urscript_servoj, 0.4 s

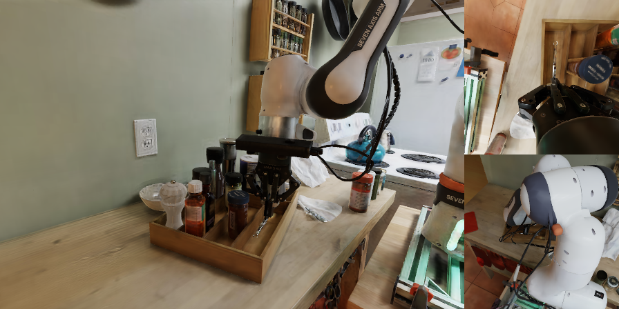R joints 6 6 36 -147 5 155 108, 332 326 73, -5 12 -99, 95 32 -1, 6. Camera 59 753 327, 66 -71 -24, -73 -69 3
servoj([0.0985, 0.1106, 0.6311, -2.5602, 0.0893, 2.7067, 1.8829])
rq_move(238)

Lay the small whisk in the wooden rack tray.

servoj([0.1372, 0.2177, 0.5641, -2.5485, -0.0633, 2.7934, 2.0032])
rq_move(255)
